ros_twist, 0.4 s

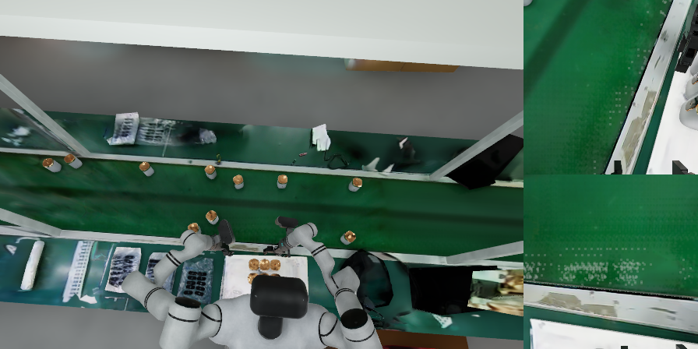R 263 -14 60, -13 37 -92, 4 -93 -37, 53. L 272 182 118, 13 -31 -94, -92 -40 1, 58. Camera 67 44 1385, 41 1 -91, 7 -100 2

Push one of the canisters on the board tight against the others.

right_twist: {linear: {x: -0.046, y: -0.002, z: -0.038}, angular: {x: 0.00, y: 0.00, z: 0.00}}
right_gripper: {position: 0.052}
left_twist: {linear: {x: 0.159, y: 0.229, z: -0.014}, angular: {x: 0.00, y: -0.02, z: 0.92}}
left_gripper: {position: 0.057}
